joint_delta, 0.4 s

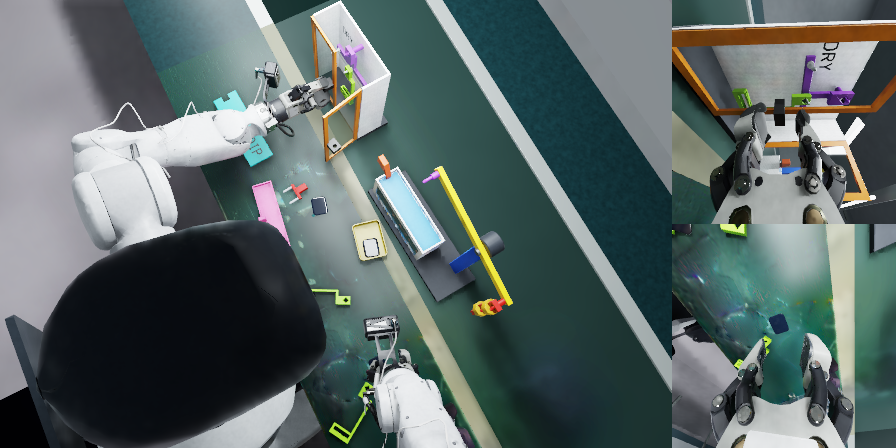R joints 40 -55 -69 -129 -1 9 24, 270 -162 107, 9 24 -97, 95 -32 0, 50. L joints 102 -50 -83 -77 -44 -35 -3, 431 481 114, 100 5 0, 0 0 100, 37. Camera 187 -75 1213, 10 21 -97, 90 -45 0

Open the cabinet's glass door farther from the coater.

R500500500500500500500499 L499490492504507502491484
